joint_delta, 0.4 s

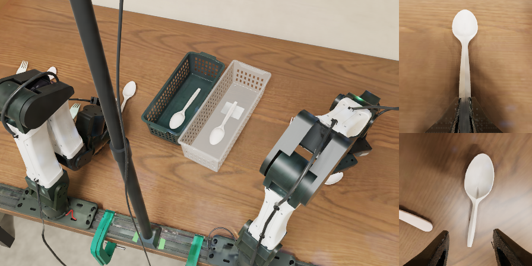R joints -26 96 65 -58 -2 25, 264 -381 82, 3 1 -100, -79 -61 -3, 43. L joints -15 99 4 61 -12 -8, 296 212 16, 84 1 -54, 1 -100 0, 10. Camera -278 -197 977, 52 14 -84, 26 -97 0

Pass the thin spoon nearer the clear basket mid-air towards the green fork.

R496499480501508502499 L500500500500500500490
